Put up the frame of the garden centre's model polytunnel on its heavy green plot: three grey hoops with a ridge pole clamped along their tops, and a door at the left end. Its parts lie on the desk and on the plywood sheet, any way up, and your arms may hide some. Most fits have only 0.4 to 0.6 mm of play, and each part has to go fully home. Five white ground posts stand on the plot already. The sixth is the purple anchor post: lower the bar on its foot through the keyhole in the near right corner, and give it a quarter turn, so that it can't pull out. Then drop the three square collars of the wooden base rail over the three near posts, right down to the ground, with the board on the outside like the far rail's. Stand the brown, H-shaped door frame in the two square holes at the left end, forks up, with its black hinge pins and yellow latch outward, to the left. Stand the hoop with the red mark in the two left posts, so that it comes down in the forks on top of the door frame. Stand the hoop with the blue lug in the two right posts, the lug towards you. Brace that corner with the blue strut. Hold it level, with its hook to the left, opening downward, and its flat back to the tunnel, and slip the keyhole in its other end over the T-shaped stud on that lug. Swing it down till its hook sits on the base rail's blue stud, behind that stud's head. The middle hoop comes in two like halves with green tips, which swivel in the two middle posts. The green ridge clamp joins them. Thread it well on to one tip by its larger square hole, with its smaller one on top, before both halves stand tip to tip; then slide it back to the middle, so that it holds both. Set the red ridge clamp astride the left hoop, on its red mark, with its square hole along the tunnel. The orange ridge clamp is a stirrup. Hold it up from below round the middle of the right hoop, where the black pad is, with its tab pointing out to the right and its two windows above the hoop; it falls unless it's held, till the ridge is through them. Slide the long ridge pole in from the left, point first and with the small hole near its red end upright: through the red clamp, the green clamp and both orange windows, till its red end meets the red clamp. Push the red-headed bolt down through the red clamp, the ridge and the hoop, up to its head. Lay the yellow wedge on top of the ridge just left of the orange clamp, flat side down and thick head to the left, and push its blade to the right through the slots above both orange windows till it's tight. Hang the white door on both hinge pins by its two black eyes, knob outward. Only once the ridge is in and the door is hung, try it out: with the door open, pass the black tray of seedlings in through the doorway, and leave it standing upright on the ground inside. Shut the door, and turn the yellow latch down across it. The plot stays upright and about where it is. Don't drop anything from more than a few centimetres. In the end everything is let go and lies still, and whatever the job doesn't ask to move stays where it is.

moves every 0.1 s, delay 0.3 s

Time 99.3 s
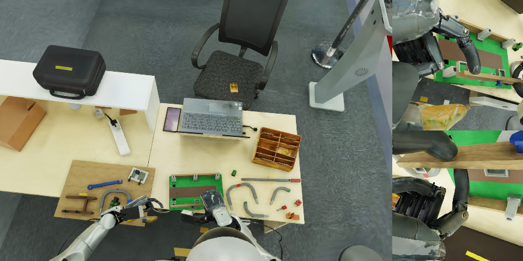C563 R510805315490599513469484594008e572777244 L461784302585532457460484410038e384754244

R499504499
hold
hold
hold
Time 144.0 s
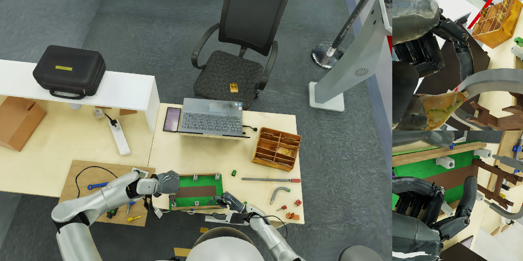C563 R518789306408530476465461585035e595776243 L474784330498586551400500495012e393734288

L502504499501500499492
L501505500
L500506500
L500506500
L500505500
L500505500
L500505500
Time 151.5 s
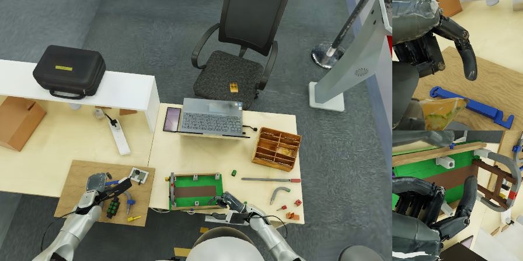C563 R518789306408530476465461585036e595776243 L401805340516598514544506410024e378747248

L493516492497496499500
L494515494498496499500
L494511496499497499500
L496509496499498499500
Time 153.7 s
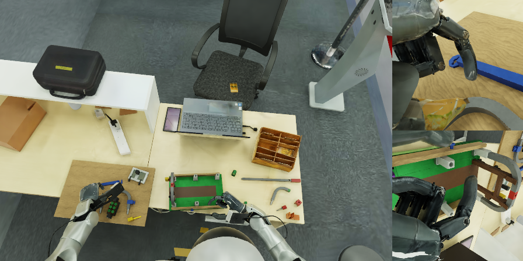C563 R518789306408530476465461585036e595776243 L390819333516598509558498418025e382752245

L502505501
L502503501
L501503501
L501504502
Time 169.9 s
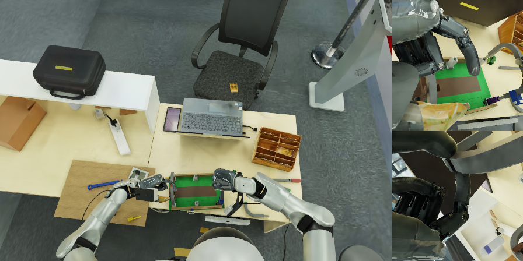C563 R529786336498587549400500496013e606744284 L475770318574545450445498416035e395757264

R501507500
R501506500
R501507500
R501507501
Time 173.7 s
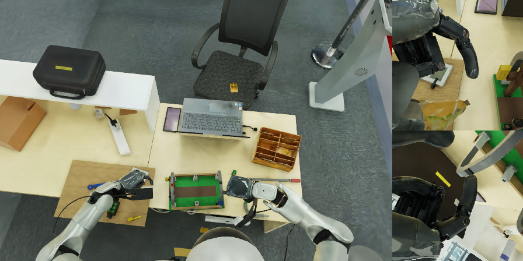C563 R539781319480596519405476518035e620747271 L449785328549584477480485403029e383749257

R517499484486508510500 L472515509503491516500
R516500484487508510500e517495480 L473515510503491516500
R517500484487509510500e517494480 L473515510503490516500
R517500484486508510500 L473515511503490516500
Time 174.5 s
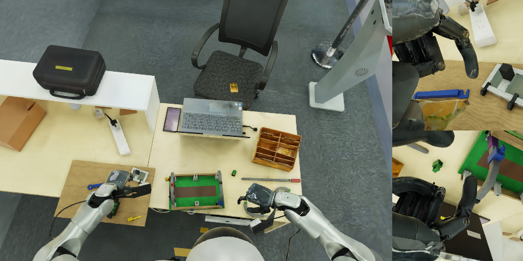C563 R551779306451587489423463552035e633747254 L425799337507600494514493401029e382749256

R516500483486508509500 L476517509502490515500
R516500483486508510500 L476515511503491515500
R516500483486508510500 L476514512504491515500e526521501
R514501486488506508500 L481519508502493511500e525520499
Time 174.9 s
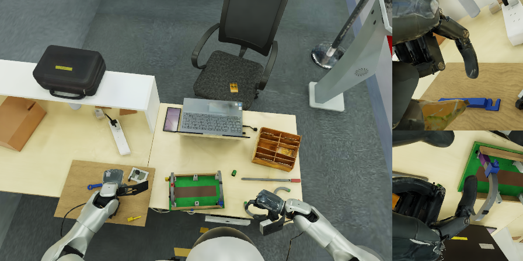C563 R558779300437574479436465568035e638744246 L413805341483599498528502404029e387753257

R510500489491504505500 L490524502500496505500
R508500493493504504500 L490518502500497503500
R506500494495503504500 L490513503500497503500
R505500495496502503500 L493509504501498503500e516510499
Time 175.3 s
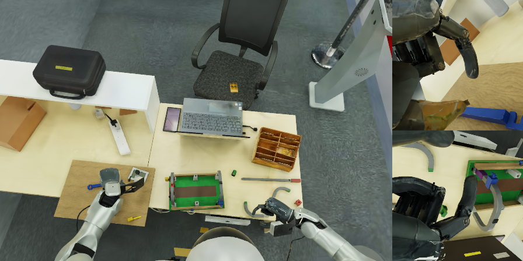C563 R564778294425561473448471580035e641741239 L403812345464593499537513408029e394759257

R504500497 L497505503e517512496
R504500497497502502500 L503506497
R505499495496503503500 L502503498
R505500495496502503500
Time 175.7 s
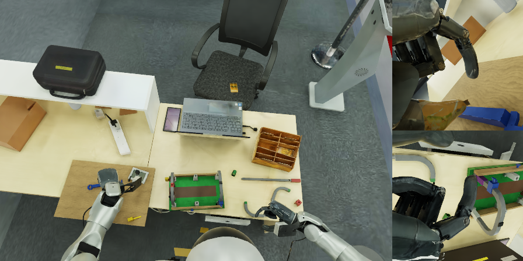C563 R566778292421555472452474584035e643739237 L399816347460591499539517409029e398762258

R505500495496502503500 Le512507496
R505500496496502502500 Le514509495
R505500496496502502500 L505504497
R504500495496502503500 L503502498
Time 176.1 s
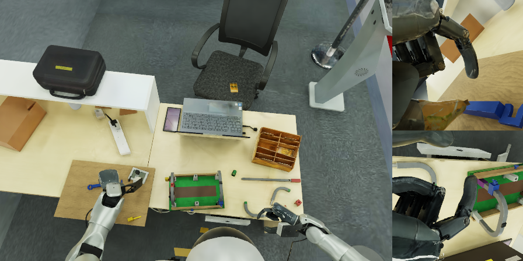C563 R567778290418550472456477587035e644737235 L399817346460592499539516409029e400763257

R502500497
Le507503499
Le507503499
L502501499
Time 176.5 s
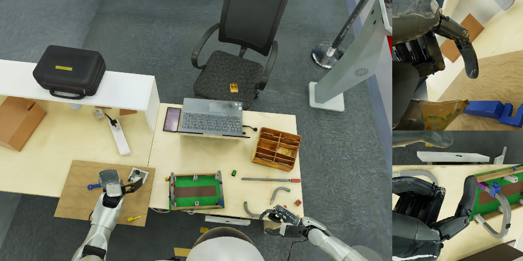C563 R569778288416546472459480589036e644736234 L399818346460592499539516409029e404765256

hold
hold
hold
L499503500
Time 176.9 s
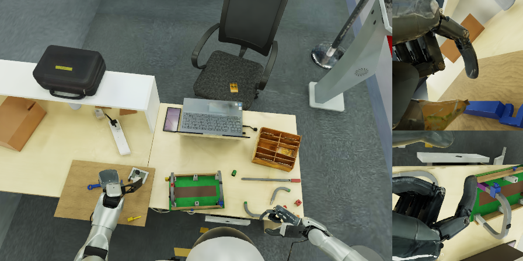C563 R569778288416545472459480589036e644736234 L399817346460592499539516409029e405766255

L499505500
L499505500
L499504501500499501500
L500503501
L500502501
L499503501
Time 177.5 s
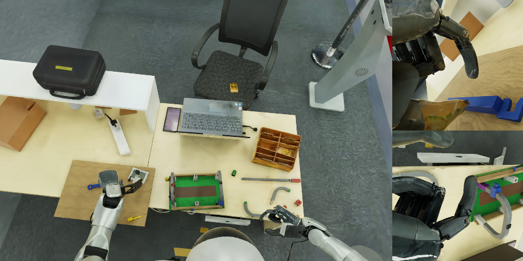C563 R569778288416545472459480589036e644736234 L399819345460592498539515409029e405766255

L498505501
L499505501
L500502501
L500502501
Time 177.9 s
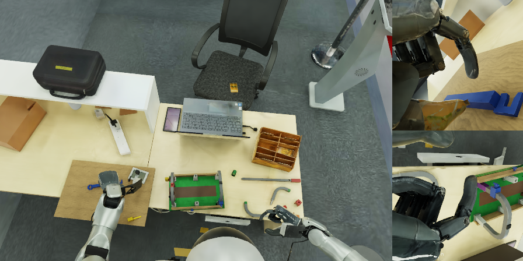C563 R569778288416545472459480589036e644736234 L398821345460591497540515410029e406767255

L499504502
L499505501
L499502502
L500502502
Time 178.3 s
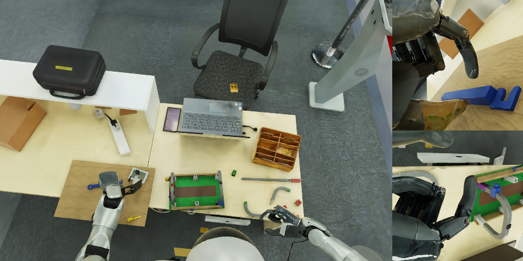C563 R569778288416545472459480589036e644736234 L397823345460591497540515410029e406767256

L499502502
L499502501
L499502501
L499502502
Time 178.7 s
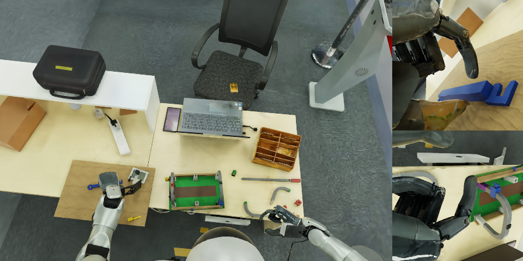C563 R569778288416545472459480589036e644736234 L397824345460591497540515410029e406767256

L499502502
hold
hold
L501499502
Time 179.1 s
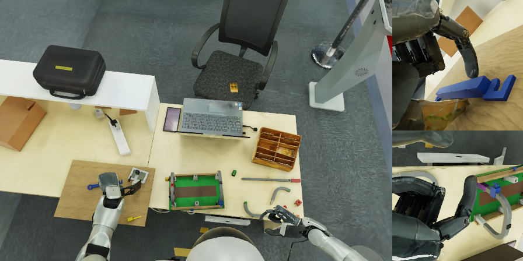C563 R569778288416545472459480589036e644736234 L396826345460591497540515410029e407767257

L501499501
hold
hold
L500500500500500500474
L500500500500500500474
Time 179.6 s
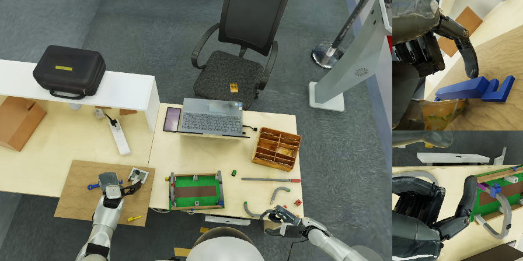C563 R569778288416545472459480589036e644736234 L396826345460591498540515410029e407766257

L500500500500499500492
L500501500500499500492
L500500500500500500492
hold
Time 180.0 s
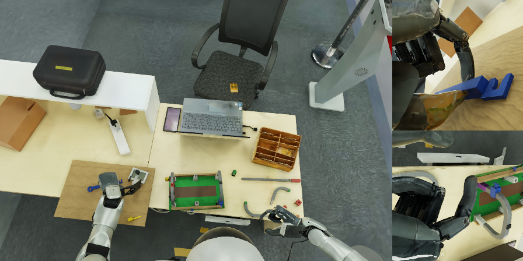C563 R569778288416545472459480589036e644736234 L396826345460591498540516410012e407766257

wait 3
L499478500
L499455500
L497468501
L497492499
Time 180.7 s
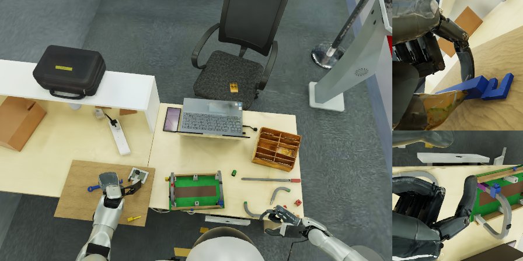C563 R569778288416545472459480589036e644736234 L397824345460592497540515410012e406766257

L499502497
L499501498
hold
hold
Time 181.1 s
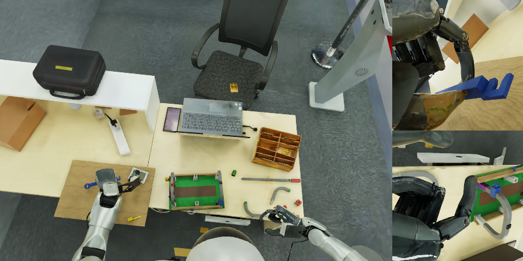C563 R569778288416545472459480589036e644736234 L396814346460591498540516410012e403765255

R496498503500503504492 L502486497498502495492
R492496506499506509492 L505471496497505491492
R490496507499506510500 L503465497498507491492
R491497507499506510500 L503466495497507490492
R491496507499507510500 L502465495497506490492e489493499
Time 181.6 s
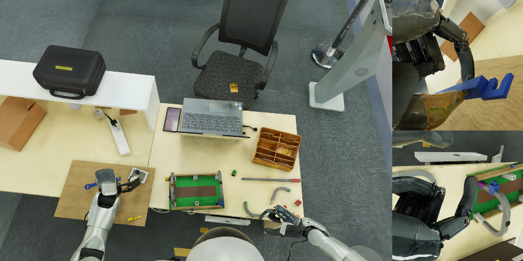C563 R568777289413542474463479590034e644737233 L398811345465593497539511408011e401765254

R490496507499507510500 L503465496497506491492e490493502
R489496508499507511500 L508466496496507490492
R489496508499508512500e486522493 L509464498496507489492
R491496507500506510500e487520491 L507469500498505491492
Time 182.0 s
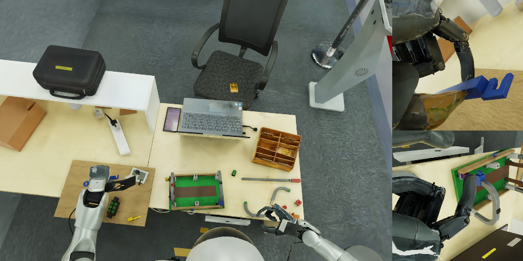C563 R564775292406528482475476594033e641743233 L400797343479598495530501405011e396761253

R490496507499507511500 L513472501497505490492
R488495509498509513500 L521473500495507487492
R491497506499506509500 L516479502497505490492e495491513
R491497507499506509500 L517479502497504490492e496491513
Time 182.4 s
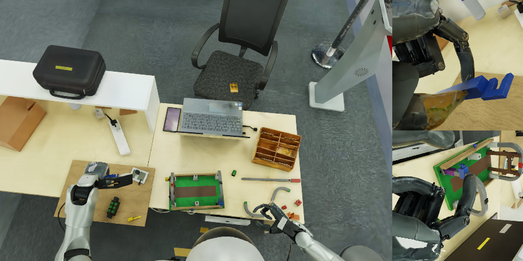C563 R560773295401513492489474596033e636750231 L404784341493599489521491403011e392758256

R489495510499508512500e476524490 L519476500495505488492
R490496506499506509500e478521489 L514480503497504491492
R491497506499507510500 L517481502497503490492
R489495509499508512500 L523477499494504486492
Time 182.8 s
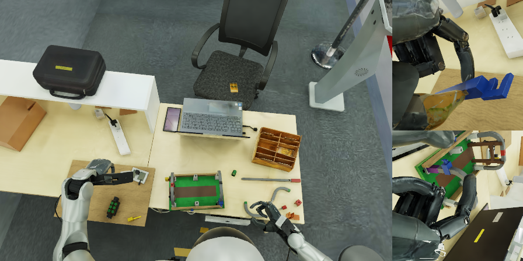C563 R556771299400497502503475597033e630757229 L412776340509598481511481403011e392755262

R491497506499506509500 L514482500496503491492
R490496507499506510500e472518490 L513482498497501491492
R488495510499508513500e462522489 L522480493495500485492e481483499
R491497506499506509500 L515486497497500490492
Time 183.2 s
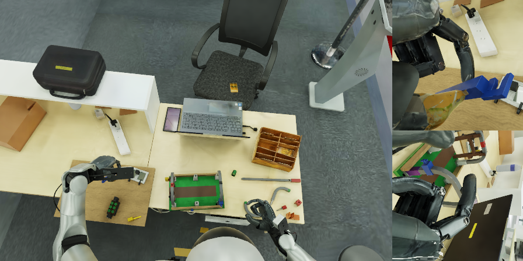C563 R552769302402482512516478596033e621765226 L420768339524593474501473404011e391752267

R491497506499507509500 L507487495496499493492
R489495510499509513500 L520480492495498485492e474473494
R490496506499505510500e468512492 L509487495497498492492
R490496507499506509500e464510491 L509487495497499492492
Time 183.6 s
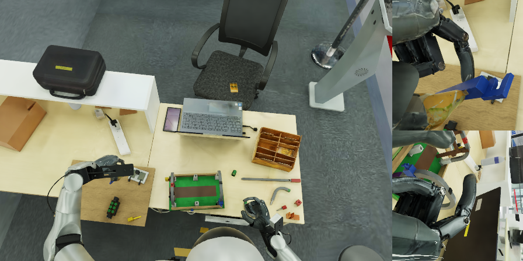C563 R548767305407469521527482594033e610771223 L428761337540586468495467406011e386747267

R489496510498509513500 L522481492495499485492e491488498
R491496506499506509500 L515487495496499491492e490485498
R491496507499506509500 L512487495496499491492
R487494510499509513500e452504496 L521480493495498485492
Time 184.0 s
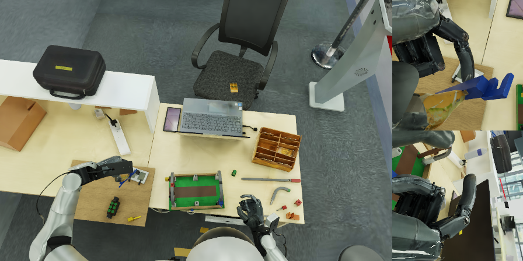C563 R544765308416455531539489591033e597776221 L436755334555575463490463408011e380741265

R479487514499508513500e444503500 L524482491494497484492e495495496
R477483517498507511500 L522486491494497485493e493492496
R483486514499505507500 L512490495496498491493
R491492506500502503500 L514489495495497489493
